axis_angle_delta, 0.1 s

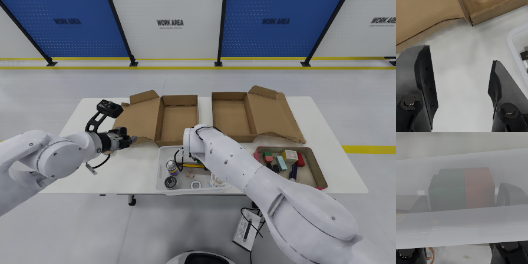R 522 19 32, 21 -1 -98, -3 -100 0, 47. L 520 281 221, 66 -25 -71, -36 -93 0, 40. Camera 214 24 682, 58 2 -82, 1 -100 -1

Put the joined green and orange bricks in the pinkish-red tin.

right position: 0.0 -0.1 0.0; rotation: -0.83 0.00 -0.55 0.1; gripper: 3.5
left rotation: -0.46 0.67 -0.59 0.1; gripper: 4.1
